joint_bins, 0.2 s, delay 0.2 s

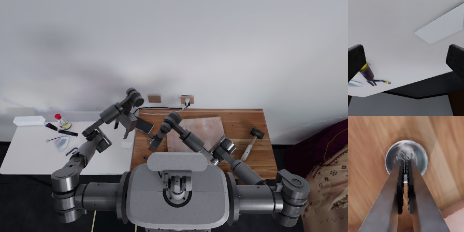R joints 149 -115 -133 -58 31 96 -8, 396 150 33, 12 28 -95, 91 -42 -1, 3. L joints -135 -83 145 -81 -46 132 -11, 452 371 78, -36 35 -87, -71 -71 0, 93. Camera -123 -4 1251, 51 3 -86, 2 -100 -2

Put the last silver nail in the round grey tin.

128 128 128 128 128 128 128 42 128 128 128 128 128 128 128 254
